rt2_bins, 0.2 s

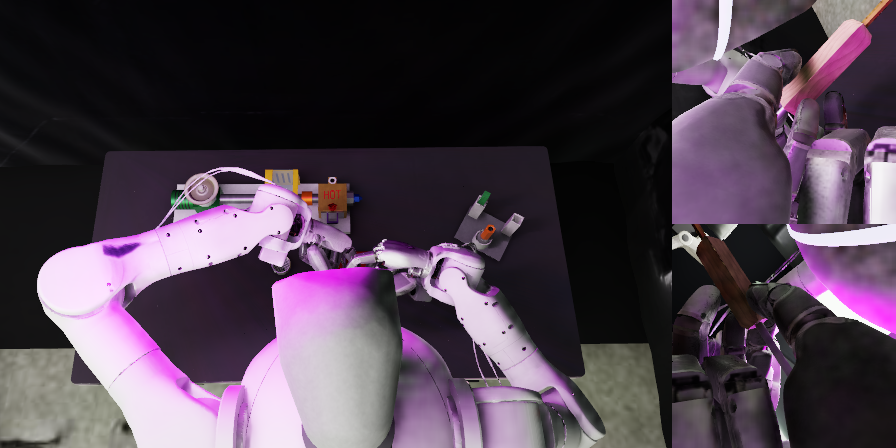R 261 -19 257, -48 85 -22, -85 -51 -13, 12, tips -44 -84 196, -44 -103 196, -28 -77 98, -6 -78 91, 12 -85 82. L 259 -6 249, -81 -22 -54, 57 -47 -67, 30, tips -47 77 196, -47 117 196, -26 79 99, -6 81 93, 13 87 83. Camera 22 17 1262, 35 -1 -94, -3 -100 0

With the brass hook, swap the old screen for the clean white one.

0 128 128 128 128 128 128 255 128 128 128 128 128 128 128 128 128 128 128 128 128 128 128 126 127 126 128 128 128 176 128 128 128 128 128 128 128 128 128 128 128 128 128 128 128
